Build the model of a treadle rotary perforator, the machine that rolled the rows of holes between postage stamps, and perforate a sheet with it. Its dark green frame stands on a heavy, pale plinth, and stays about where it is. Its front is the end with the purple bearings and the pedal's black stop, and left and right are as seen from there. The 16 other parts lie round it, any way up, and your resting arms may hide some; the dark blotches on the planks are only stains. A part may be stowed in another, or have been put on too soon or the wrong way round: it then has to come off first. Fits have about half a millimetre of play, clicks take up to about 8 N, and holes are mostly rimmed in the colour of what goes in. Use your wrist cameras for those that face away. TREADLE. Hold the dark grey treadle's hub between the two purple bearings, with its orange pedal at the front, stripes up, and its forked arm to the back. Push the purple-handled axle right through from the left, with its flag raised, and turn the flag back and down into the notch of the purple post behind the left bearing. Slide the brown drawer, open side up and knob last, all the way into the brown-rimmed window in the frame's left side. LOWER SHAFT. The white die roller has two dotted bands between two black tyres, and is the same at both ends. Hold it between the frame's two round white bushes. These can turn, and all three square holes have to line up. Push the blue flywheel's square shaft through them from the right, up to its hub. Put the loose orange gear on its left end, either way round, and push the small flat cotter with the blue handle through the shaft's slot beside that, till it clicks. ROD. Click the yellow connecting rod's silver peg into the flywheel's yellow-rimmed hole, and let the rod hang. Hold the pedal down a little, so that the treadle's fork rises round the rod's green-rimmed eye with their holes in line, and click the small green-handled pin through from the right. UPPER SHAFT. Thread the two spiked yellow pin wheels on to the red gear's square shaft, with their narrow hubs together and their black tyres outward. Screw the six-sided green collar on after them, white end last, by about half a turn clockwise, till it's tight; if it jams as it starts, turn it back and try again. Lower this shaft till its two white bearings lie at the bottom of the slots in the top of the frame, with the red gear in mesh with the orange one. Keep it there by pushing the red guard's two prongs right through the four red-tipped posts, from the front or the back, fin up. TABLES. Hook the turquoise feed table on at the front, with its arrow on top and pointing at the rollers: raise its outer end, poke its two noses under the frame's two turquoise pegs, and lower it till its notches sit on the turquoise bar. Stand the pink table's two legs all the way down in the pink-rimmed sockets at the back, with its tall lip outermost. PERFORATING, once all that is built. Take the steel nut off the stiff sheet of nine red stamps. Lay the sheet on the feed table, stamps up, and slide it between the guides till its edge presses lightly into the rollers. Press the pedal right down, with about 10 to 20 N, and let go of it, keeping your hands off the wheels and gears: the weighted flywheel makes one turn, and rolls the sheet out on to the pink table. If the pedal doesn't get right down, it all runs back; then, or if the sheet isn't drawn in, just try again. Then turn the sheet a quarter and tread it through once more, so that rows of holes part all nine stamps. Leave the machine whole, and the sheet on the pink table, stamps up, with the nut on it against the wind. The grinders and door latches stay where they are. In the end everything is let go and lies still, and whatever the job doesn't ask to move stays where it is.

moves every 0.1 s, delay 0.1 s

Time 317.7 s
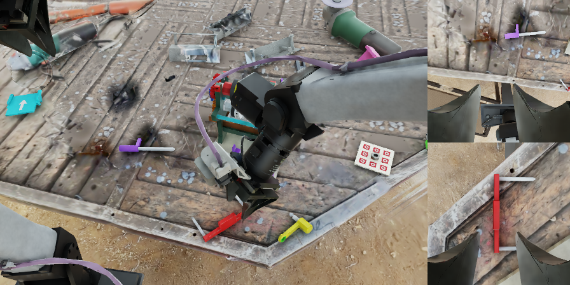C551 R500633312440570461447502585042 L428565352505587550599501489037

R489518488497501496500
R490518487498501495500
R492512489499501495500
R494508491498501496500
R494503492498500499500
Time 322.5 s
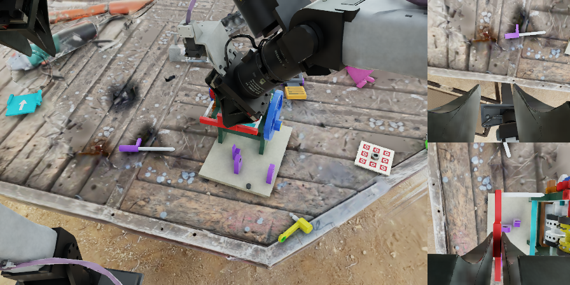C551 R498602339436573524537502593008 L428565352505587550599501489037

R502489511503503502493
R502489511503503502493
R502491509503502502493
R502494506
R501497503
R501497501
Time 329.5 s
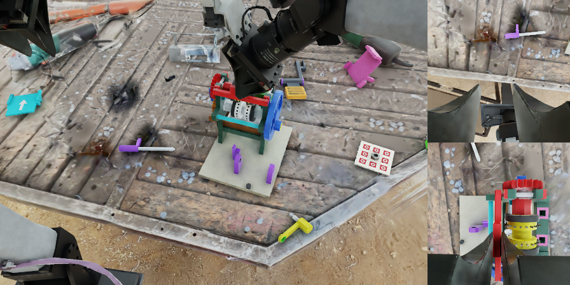C551 R504600354436572528539499592008 L428565352505587550599501489037

R508508507499501498493
R508507509500502497493
R509507512502503497493
R509507513502503496493
R509507513502503496493
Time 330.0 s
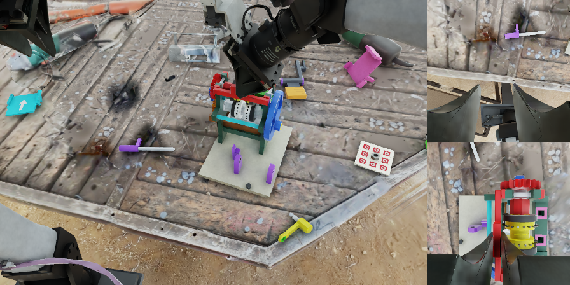C551 R504600355436572527539500592008 L428565352505587550599501489037

R509507513502503496493
R509507512503503497493
R509507513503503497493
R509507512503503497493
R509507512503503497493
R509507512503503497493
R509507511502503497493
R501494498501500500493
R493481485500498504493
R497491494500500502514
R502501503501501499512
R504489496501501501510
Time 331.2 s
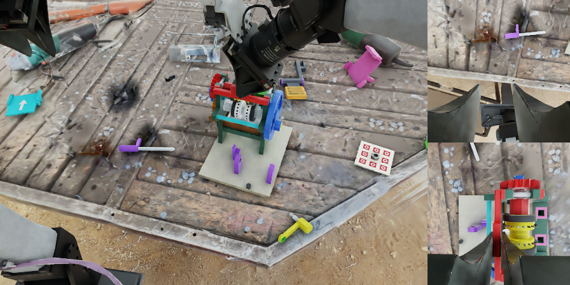C551 R505600355436572528540500592014 L428565352505587550599501489037

R503477487500499504500
R509471483500499504505
R516465483502499503505
R528466492504504498515
R536470500506509494513
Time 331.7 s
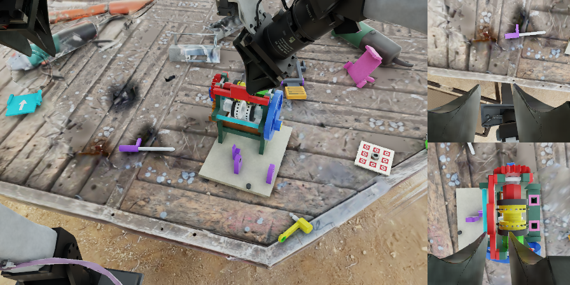C551 R511595354438573530542499591027 L428565352505587550599501489037

R545486512506518491520
R551501518505525490513
R551510522505531492520
R551518521504535495514
R545523519505537501521
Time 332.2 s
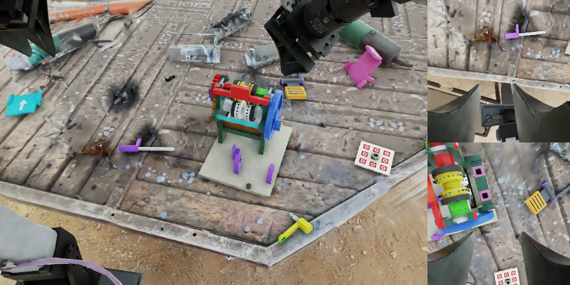C551 R531591365459573554564482574058 L428565352505587550599501489037

R542525518505538506513
R535540516503539510514
R530554516502539513508
R528561514502538517505
R527565513503538520500
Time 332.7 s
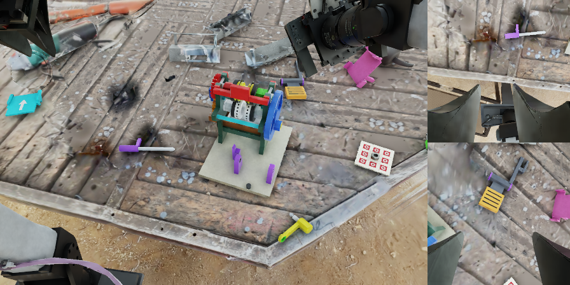C551 R547601380485559579592479533081 L428565352505587550599501489037

R514572509502533521500
R498575505502528522500
R483577500498518518500
R475578496495512514500
R468557495494503507500
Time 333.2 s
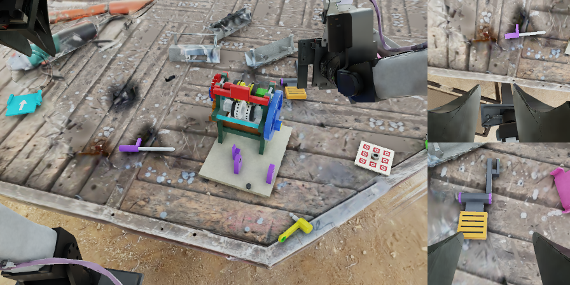C551 R553623391505547588600500494082 L428565352505587550599501489037

R466537495494498503500
R473515497497497502500
R478502500500497503500
R481501498500498503500
R482505495499498503500
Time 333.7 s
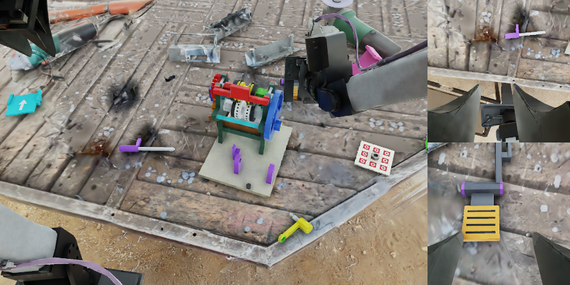C551 R548633392506550586600501493082 L428565352505587550599501489037

R482506495499498503500
R482506494499497503500
R481506494499497503500
R482507494498497503500
R484507494498498503500
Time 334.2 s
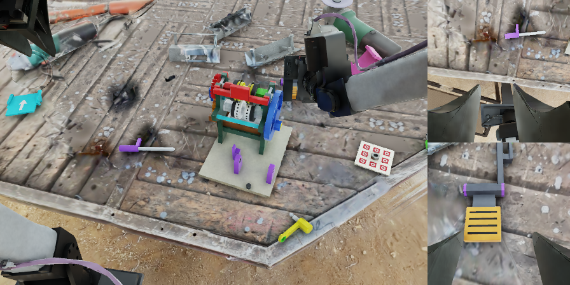C551 R547632392505549587600501493082 L428565352505587550599501489037

R491507496498499502500
R496505497
R498504498
R499502498
R499502499
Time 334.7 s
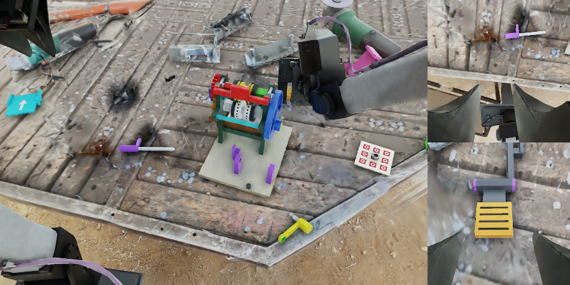C551 R544634391504550586600504494082 L428565352505587550599501489037

hold
hold
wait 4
R501501502500499501500
R502503505499498502500
R502508510498498502500
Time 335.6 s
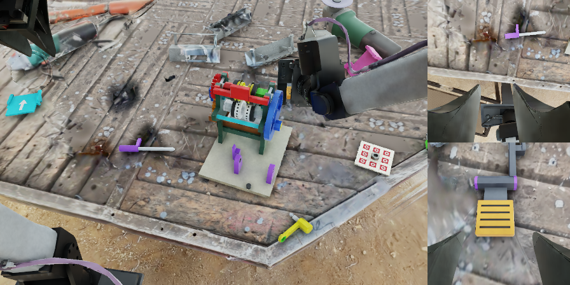C551 R543635390502551586600504495082 L428565352505587550599501489037

R502510514498498501500
R504510519
R508510523
R510507523
R511506520
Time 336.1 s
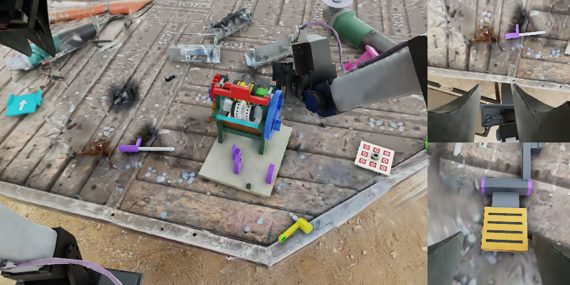C551 R541640395498554584600506498082 L428565352505587550599501489037

R510503515
R511503510
R508501506501501498500
R505499505502502498500
R506499504502502498500
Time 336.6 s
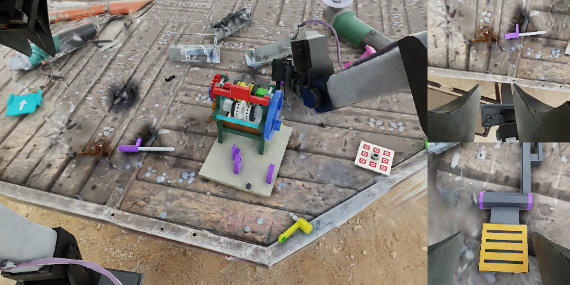C551 R541641399499553585600506498082 L428565352505587550599501489037

R507500504
R507499504
R507500504
R507500504
R507500504
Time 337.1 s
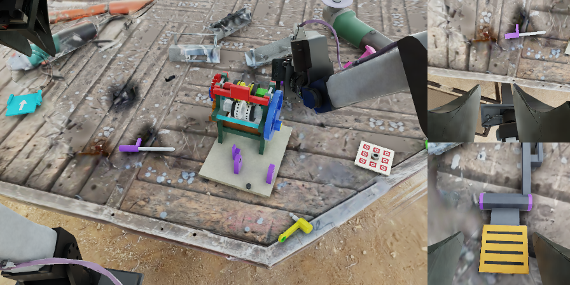C551 R541641400499552585600506498082 L428565352505587550599501489037

R507499503
R506500502
R504499501
R503499501
R502499501
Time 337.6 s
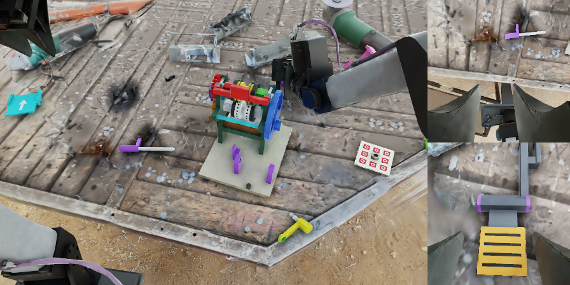C551 R541641400500552586600505497082 L428565352505587550599501489037

R502499501
R502499501
R502499501
hold
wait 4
R499499500500500500460
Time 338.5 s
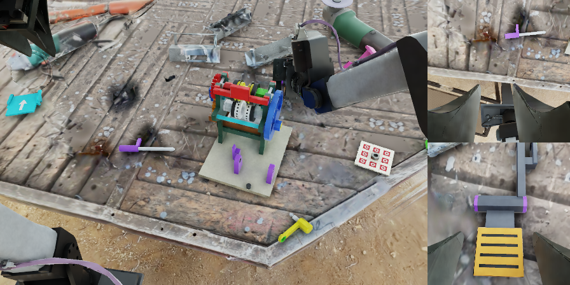C551 R542641400501552586600505497082 L428565352505587550599501489037

R499499500500500500460
R499499500500500500460
R499499500500500500460
R499499500500500500460
R499499500500500500460
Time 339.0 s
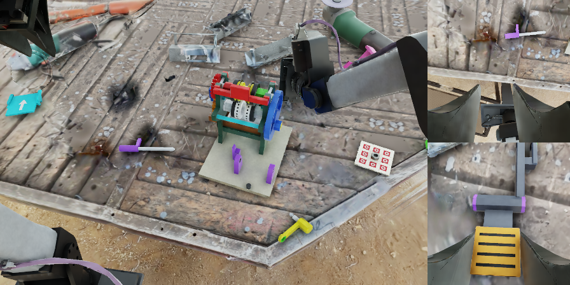C551 R542641400501551586600504497048 L428565352505587550599501489037

R499485500501500501490 L501505500499496498500
R499470501503500501490 L501511501498493495500
R502468492501500500490 L502525502494484490500
R504466484500499499490 L503535501491476485500
R506455473500499498490 L506542500489469481500
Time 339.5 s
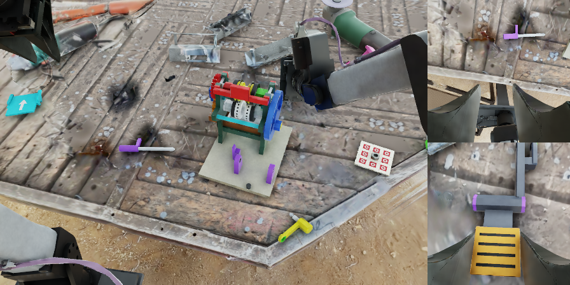C551 R543640399501554584600503496048 L428570353504588547600497497037

R508447463501498496490 L507544500489465479500
R509442454501497495490 L508549501486462478500
R509442449502496493490 L509553503484461478500
R505448443500496493490 L509552503484460479500
R501454439498495493490 L510554503483460479500
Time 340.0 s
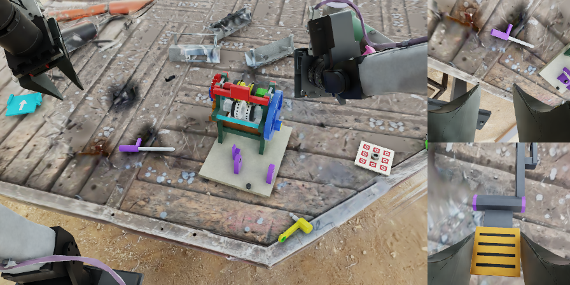C551 R548624383503559581600497498048 L428590354506594534588479542037

R498459438496496494490 L509553502483460480500
R498461439496497496490 L509551502484459481500
R493457443497498497490 L506547502485458482500
R490453447498499499490 L504542501486457483500
R486458448497500500490 L504543502486458484500
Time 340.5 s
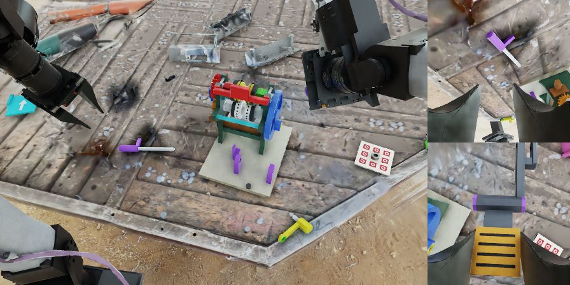C551 R548610358505569573599487506048 L428611356512597522552475582037

R483460451497502501490 L506546502484459484500
R479472451494505500490 L511544500485468487500
R476484452491507499490 L514539499487475489500
R472489454491510500490 L513529499492485493500
R469493457492513500490 L511524499494491495500
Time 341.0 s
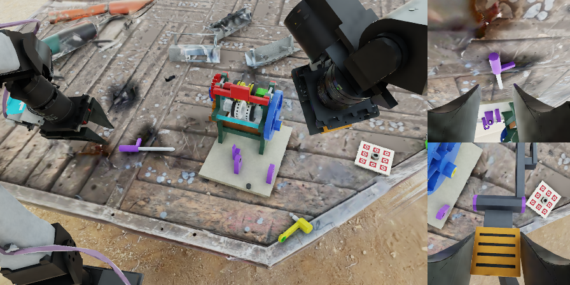C551 R541602333510581558597480511048 L429627357517597515511483598037

R465499461493517500490 L511518498495496496500
R462504464495521501490 L510515497496498496500
R453507474500523503490 L509511496497499497500
R446509480504524505490 L508509495497499497500
R446517498511525509490 L508508495497500497500
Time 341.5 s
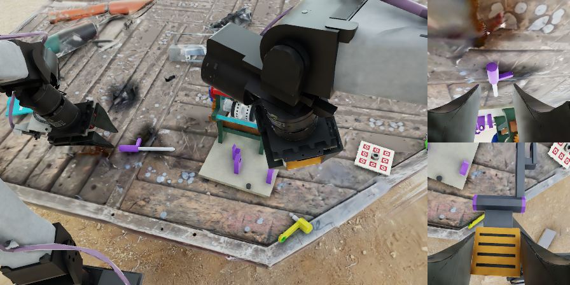C551 R526604316524588542597474500048 L430631358518597514505484599037

R452526511516527511490 L508507495497500497500
R475533525520526509490 L507507495497500498500
R491536534523524508490 L507507495497500498500
R503529529520517504490 L506506496497500498500
R510524522515512500490 L504504498
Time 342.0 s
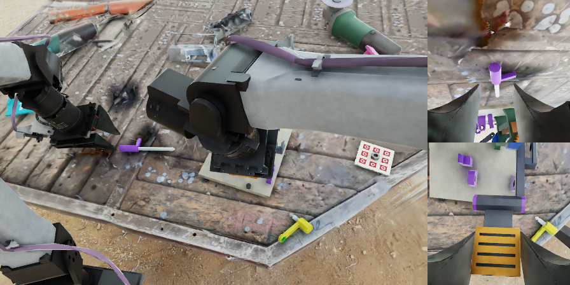C551 R507616323523583552595492470048 L431632357519597513505486599037

R511516514510508498490 L502502499
R511510508506506497490
R511506503504504497490
R510505502503503497490
R510505501503503497490
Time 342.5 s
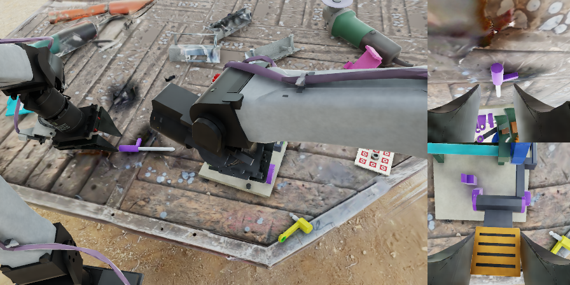C551 R507621328525578557593497464048 L431633357520597512505487599037

R510505501502502497490
R510505501502502497490
R508503500502502498490
R505500501
R503498501
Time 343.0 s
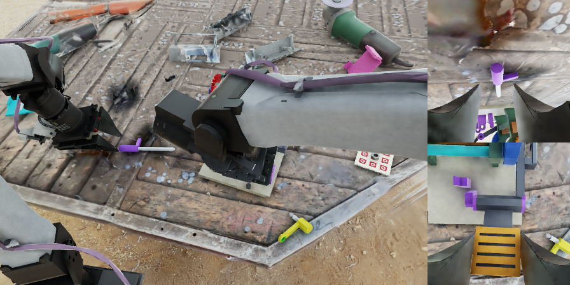C551 R509623328528577558592495462048 L431633357520597512505487599037

R501497501
R501498500
R500498500
R500498500
R500497500
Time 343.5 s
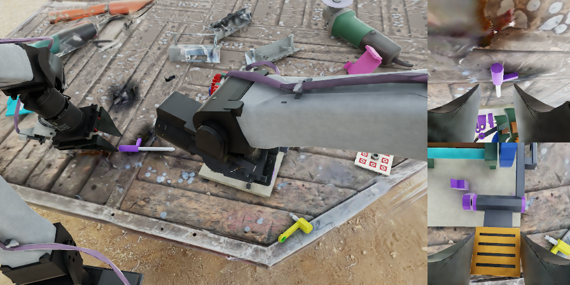C551 R510623328529576558592495461048 L431633357520597512505487599037

R500497500
R499497499
R499497499
R500497500
R500497500
R499498499
R499498500
R500499500
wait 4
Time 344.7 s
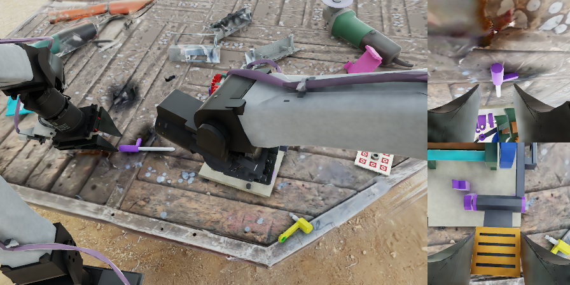C551 R510622328528576559592496461048 L431633357520597512505487599037

hold
L501503501
L501507502
L500514502499500502500
L498519501498500504500
L498517500498499504500
L498512500499499503500
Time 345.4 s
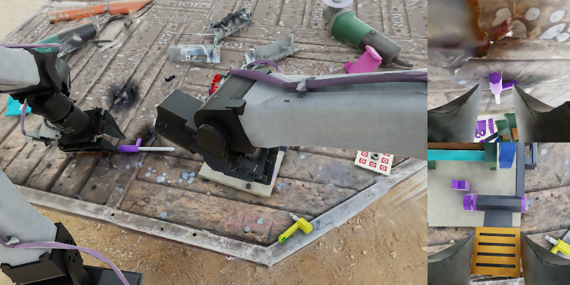C551 R510622328528576558592496461048 L432637358520597511506487599037

L500505500500499500500
L503500501500499498500
L503499501
L502499501
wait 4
L501499501500499499463
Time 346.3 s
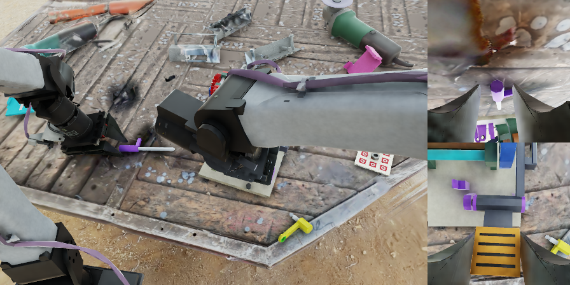C551 R510622328528576558592496461048 L433639357519598511506488599037

L500499501500499500463
L500499500500500500484
L500499500500500500486
L500499501501500500486
L500499500501500500486
L499487506504500501490
L497474513507500501490
L500464512509501501490
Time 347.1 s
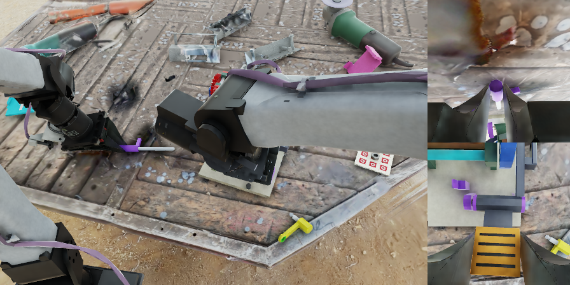C551 R510622328528576558592496461048 L433639357520597510505488599015

L503456514513502501490
L517460508521505499490
L530468501526507498490
L543477493530511494490
L548483491532512492490
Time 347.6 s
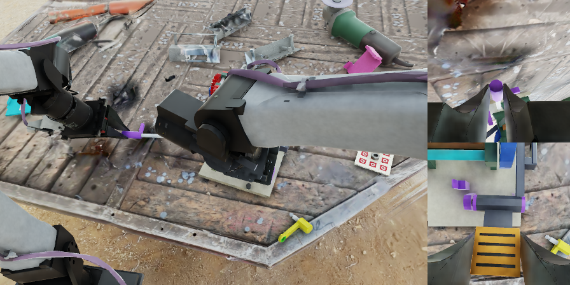C551 R510622328528576558592496461048 L439628359521593531511466593015

L547488492530513491490
L545492490527514490490
L541501488521514489490
L539509484517515488490
L535510485514513490490
